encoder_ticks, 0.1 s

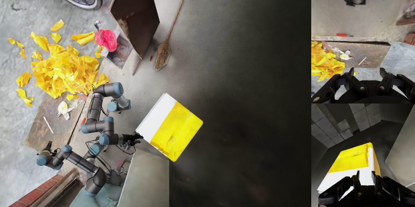R joints -151 -108 65 -67 -45 -213, -436 -127 891, -73 -14 -67, 18 91 -38, 44. L joints 72 -126 113 -103 -81 -17, 375 314 612, 46 2 -89, -2 100 1, 88. Camera -464 -387 2109, 1 -4 -100, -94 -35 0
328,823,2792,1285,1534,-374,44,2867,616,3336,877,1128,1859,88

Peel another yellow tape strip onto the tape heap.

425,859,2840,1119,1495,-252,44,2867,616,3336,877,1128,1859,88
